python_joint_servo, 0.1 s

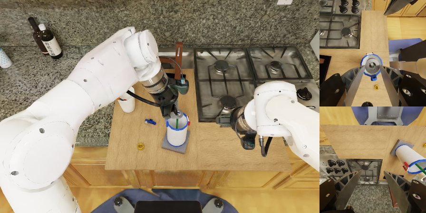R joints 89 -35 -56 -122 14 -43 69, 377 -212 244, 43 0 -91, -1 100 -1, 59. L joints -62 -83 59 -79 -100 22 -70, 413 -26 237, -3 -38 -93, -100 -1 3, 34. Camera -3 -2 877, 57 4 -82, 3 -100 -3
right.servo_j([1.555, -0.604, -0.985, -2.129, 0.242, -0.756, 1.209])
right.gripper.move(0.059)
left.servo_j([-1.090, -1.448, 1.029, -1.381, -1.737, 0.392, -1.224])
left.gripper.move(0.034)

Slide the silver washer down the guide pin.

right.gripper.move(0.060)
left.servo_j([-1.083, -1.446, 1.030, -1.399, -1.737, 0.387, -1.204])
left.gripper.move(0.029)
